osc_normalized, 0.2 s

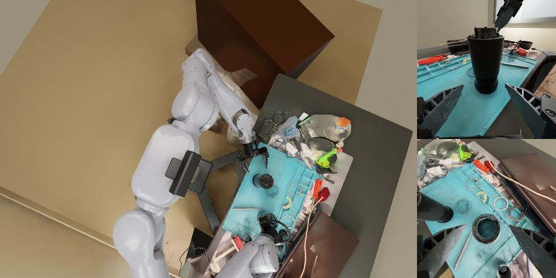R 450 -66 134, 35 35 -87, 71 -71 0, 82. L 326 138 47, 65 -66 -38, -71 -70 0, 83. Camera 120 14 1039, -7 17 -98, 92 39 0

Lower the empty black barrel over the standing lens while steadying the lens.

[0.004, 0.022, -0.018, 0.000, 0.000, 0.000, -0.99, 0.000, 0.000, 0.000, 0.000, 0.000, 0.000, -1.00]
